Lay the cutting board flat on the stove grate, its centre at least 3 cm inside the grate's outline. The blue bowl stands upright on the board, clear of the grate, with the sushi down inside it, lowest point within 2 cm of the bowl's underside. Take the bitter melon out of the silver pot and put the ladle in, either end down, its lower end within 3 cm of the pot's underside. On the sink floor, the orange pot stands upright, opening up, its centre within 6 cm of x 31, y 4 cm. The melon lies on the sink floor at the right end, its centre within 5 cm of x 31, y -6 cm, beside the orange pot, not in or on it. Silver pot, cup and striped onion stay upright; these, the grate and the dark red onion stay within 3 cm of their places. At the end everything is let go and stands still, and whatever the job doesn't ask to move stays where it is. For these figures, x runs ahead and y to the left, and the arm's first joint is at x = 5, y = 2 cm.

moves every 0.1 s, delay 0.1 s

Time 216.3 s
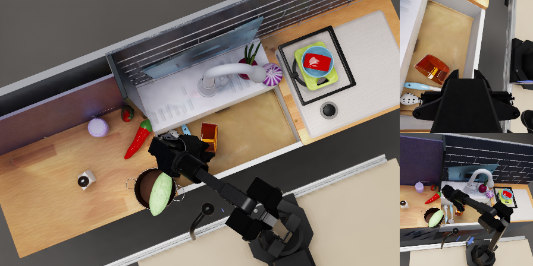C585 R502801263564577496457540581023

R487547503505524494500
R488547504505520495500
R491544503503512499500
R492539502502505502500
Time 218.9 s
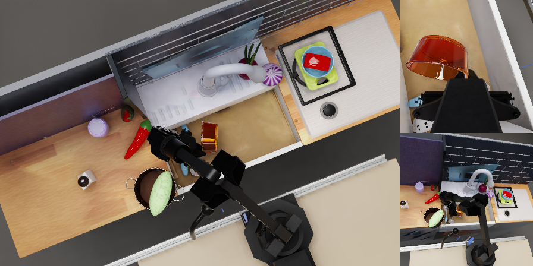C585 R499829264564575481490533594006

R508483500
R506487500
R504494500
R502498500
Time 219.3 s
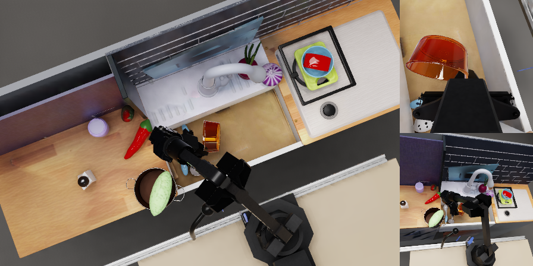C585 R501825264563576482489531594006

R502498499
R501499499
R501499500
hold
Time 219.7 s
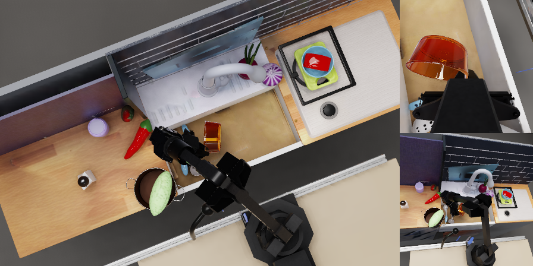C585 R501825264564575482489532594006

hold
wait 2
R503496502498500510495
R506492504496500521495
R509493506498501526495
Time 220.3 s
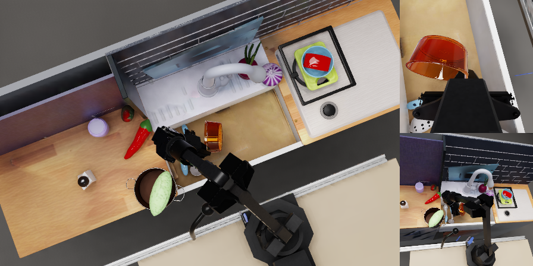C585 R503824265559579482483534593006

R510496505498501525495
R510499503498501524495
R508500504498501525495
R509501505499501525495
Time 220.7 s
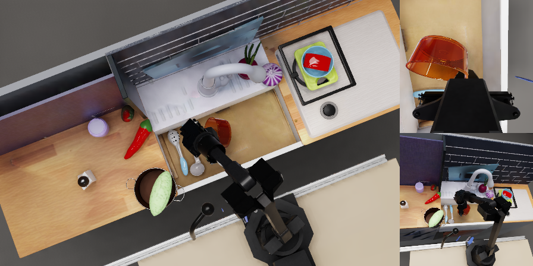C585 R507823266528593478469530590006

R510502506499502524495
R510503507500502524495
R511503509500502524495
R513505507499502522495
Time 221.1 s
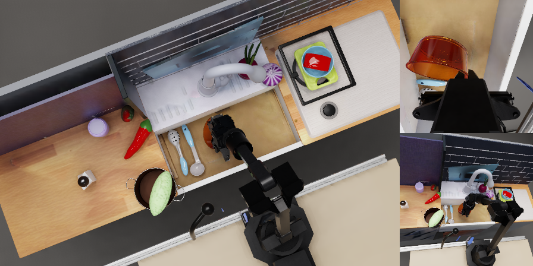C585 R510824268494597475456520588006

R514508506498503522495
R514510505498503521495
R515512505497503521495
R514512504496502521495
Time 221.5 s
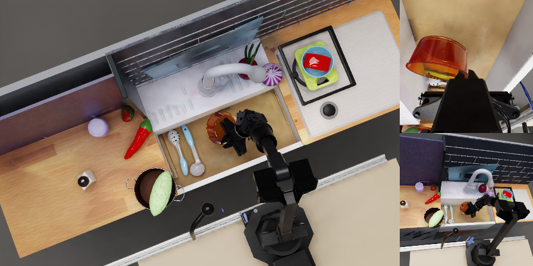C585 R515825270463589474450504586006

R512512504496502520495
R507512505496503516495
R504511506496502511495
R501507506498502505495
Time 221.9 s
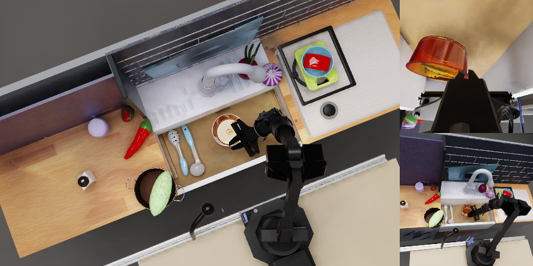C585 R519829270442575468449497586006

R500505505
R499504503
R499504503
R499504504
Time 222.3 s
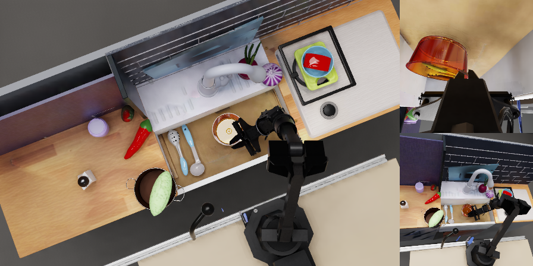C585 R519829270439572467449496586006

R500503503
R500503502
R500503502
R500502501
R500502501
R500502501501500500517
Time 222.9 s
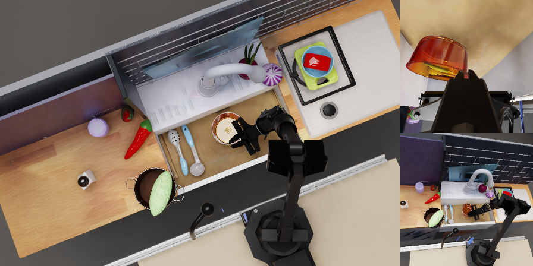C585 R518829270438572468450496587006

R500502500501500500517
R500501499500500500512
R500497500
R500498500
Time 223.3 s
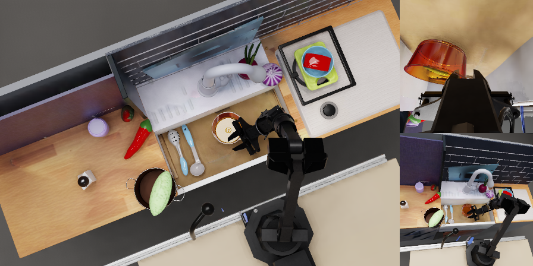C585 R519831271439572468451497587021

R499498500
R500498501
R503490501500500499500
R506481501
R502469500502497497500
R499462498504494496500
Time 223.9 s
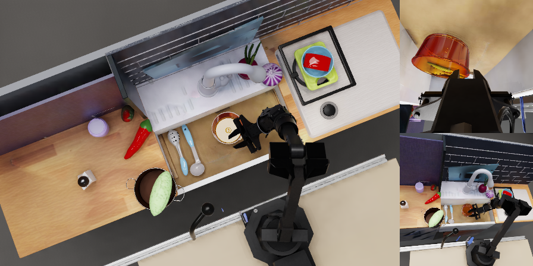C585 R519826272439574470451495587021

R489453490508488494513
R481448482511485491513
R476445479513483490517
R477445480513482489511
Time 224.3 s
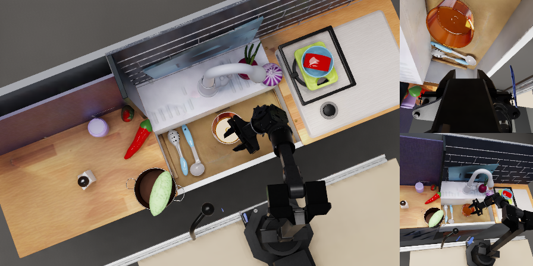C585 R515807269451583472440491580035

R474450476513481489515
R470454474513481489510
R462466471514480489509
R456477468515480489500
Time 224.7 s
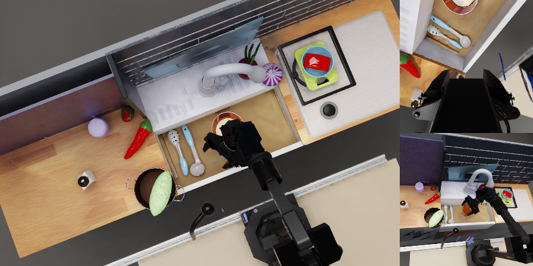C585 R505790260473593477422493563052

R453492464513481490500
R451500464512481490500
R451503464512482490500
R452505465512482489500
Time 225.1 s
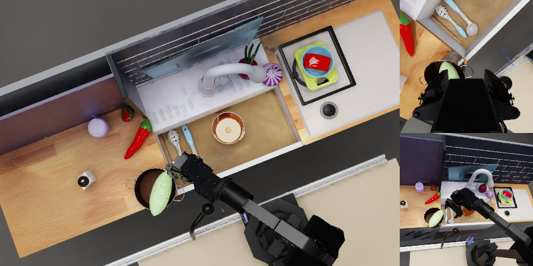C585 R490786248490599488411496545055

R466513477508487494500
R479522487504493498500
R492516497503498498500
R499507500
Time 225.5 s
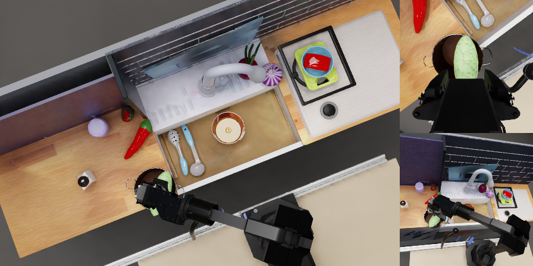C585 R475791239499600498404500529055

R500502501
hold
hold
hold
hold
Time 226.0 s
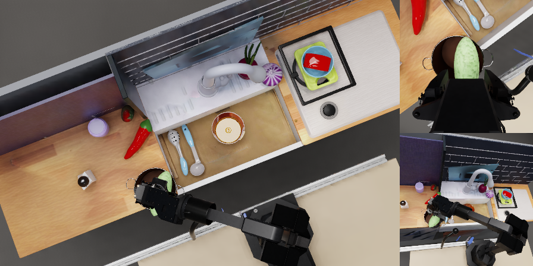C585 R475791239500600499404500529055

hold
hold
R501508500
R502517500500500499500
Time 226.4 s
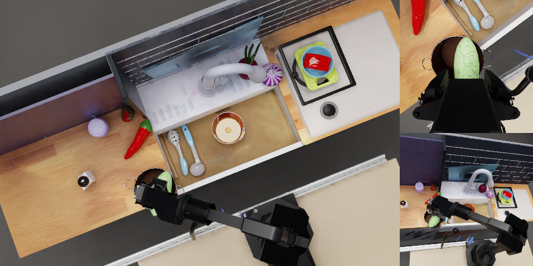C585 R475792239501600500404501529055

R501522500
R501523500501500500500
R502514501501500500475
R503505500500500499475
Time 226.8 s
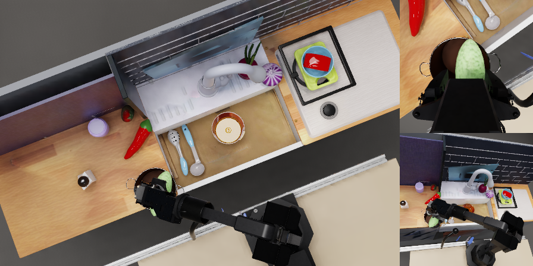C585 R474799239499600501404499529050

R502501500500500500486
R501501500500500500488
R501501500500500500488
R502501500500500500488
R500495501
R497489502500500502490
R498480501
R500473499499499500490
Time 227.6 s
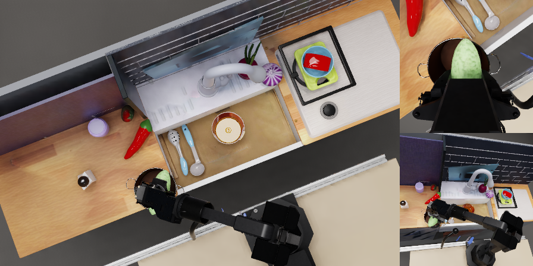C585 R475799239501600501404500529043

R497478500
R496488500
R498495499
R498495499
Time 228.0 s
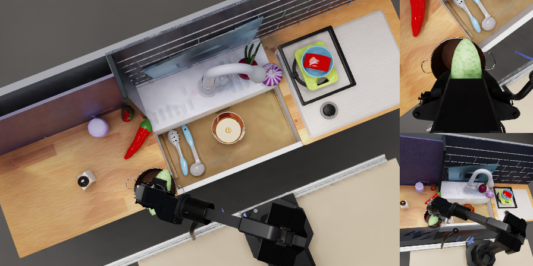C585 R475794240501600501404500529043

R498495499
R498495499
R498495500
R499496500
R499498500
hold
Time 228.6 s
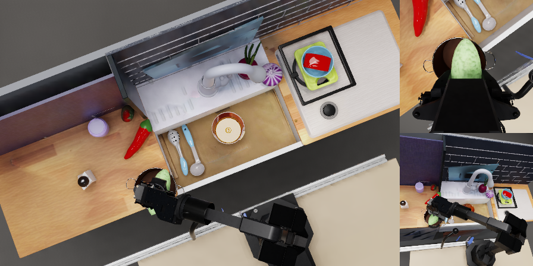C585 R474793240500600501404500529043

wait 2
R521499519500497500490
R542498538500494501490
R554500543500497500490
R556504537499497497490
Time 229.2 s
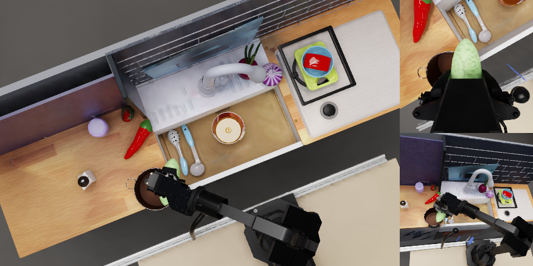C585 R483791248499600502402499518043

R553505532498496497490
R552504531497496498490
R554508532497496497490
R554512531497496496490
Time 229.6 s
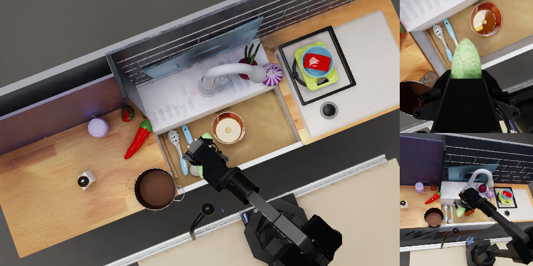C585 R503792261502600500400502505043

R552522527496496496490
R549530525495496497490
R544541520494495497490
R540547518495495497490
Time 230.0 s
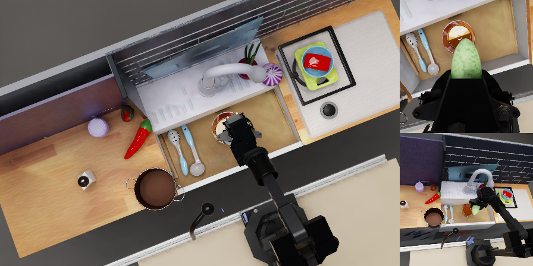C585 R522799272504600496400504493043

R536551516495495497490
R533552516496495498490
R526548513497496498490
R521543510498497499490
